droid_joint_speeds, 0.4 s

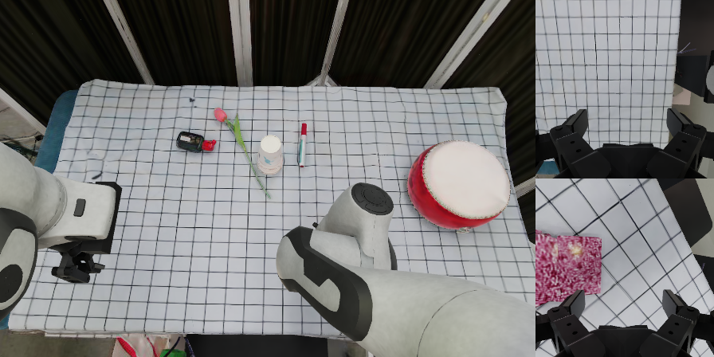R joints 4 -1 11 -158 23 145 76, 320 -135 76, -22 17 -96, -78 56 28, 85. L joints 0 -41 1 -154 0 113 44, 330 252 313, 0 0 -100, -100 -2 0, 85. Camera 226 -22 865, 38 -1 -93, 3 -100 2

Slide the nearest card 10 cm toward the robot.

[0.02, 0.10, 0.01, 0.02, 0.06, 0.06, 0.04, 0.00, 0.00, 0.00, 0.00, 0.00, 0.00, 0.00, 0.00, 0.00]
